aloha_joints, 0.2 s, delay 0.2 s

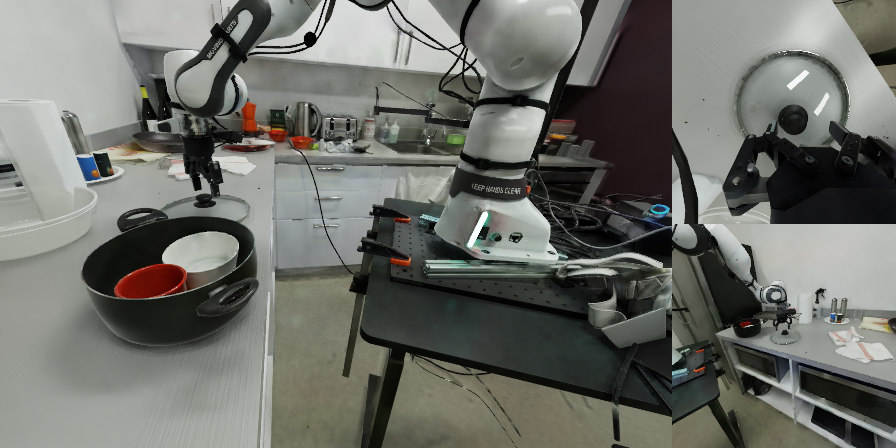R joints -18 49 14 -92 -18 139 -61, 674 -55 65, -2 0 -100, -92 39 2, 84. Camera 178 559 360, 17 -88 -45, -97 -23 7
[-0.306, 0.855, 0.253, -1.609, -0.319, 2.419, -1.065, 1.00]

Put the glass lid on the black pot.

[-0.292, 0.912, 0.240, -1.557, -0.329, 2.448, -1.059, 1.00]
